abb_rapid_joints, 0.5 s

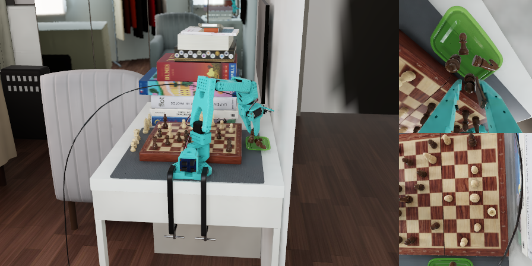R joints 41 11 1 67 -88, 173 -168 52, 17 -13 -98, -67 -74 -2, 11. Camera -1045 -149 492, 93 11 -34, 12 -99 -1
MoveAbsJ [41.2,10.7,1.4,66.7,-88.0], vmax, fine, tool0;
g_MoveTo 10.6;

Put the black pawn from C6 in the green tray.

MoveAbsJ [41.5,14.3,4.2,60.9,-87.8], vmax, fine, tool0;
g_MoveTo 0.0;
